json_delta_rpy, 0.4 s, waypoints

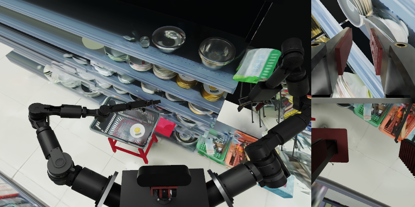R 322 -464 148, -2 1 -100, 1 -100 -1, 86. L 487 15 -23, 37 -82 -44, 29 55 -78, 24. Camera -95 13 962, 50 1 -86, -2 -100 -3

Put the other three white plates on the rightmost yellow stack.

{"right": {"position": {"x": -0.1, "y": -0.2, "z": 0.0}}, "left": {"position": {"x": 3.2, "y": 59.2, "z": -117.5}, "rotation": {"roll": 7.6, "pitch": 8.5, "yaw": 1.1}, "grip": 0.30}}
